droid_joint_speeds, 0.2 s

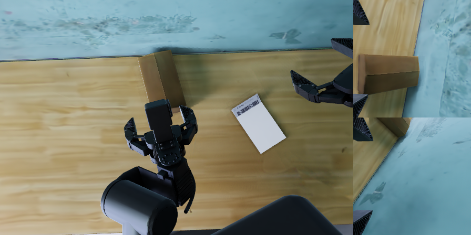R joints 26 -11 -31 -156 -3 70 43, 372 -323 204, 79 23 -57, 28 -96 0, 108. L joints 6 2 -28 -130 35 69 50, 402 13 89, 71 -9 -70, -12 -99 0, 108. Camera 168 57 1073, 20 -8 -98, -37 -93 0

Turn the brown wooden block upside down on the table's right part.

[0.00, 0.00, 0.00, 0.00, 0.00, 0.00, 0.00, 0.00, -0.15, -0.09, -0.09, 0.24, 0.09, -0.06, 0.17, 0.00]
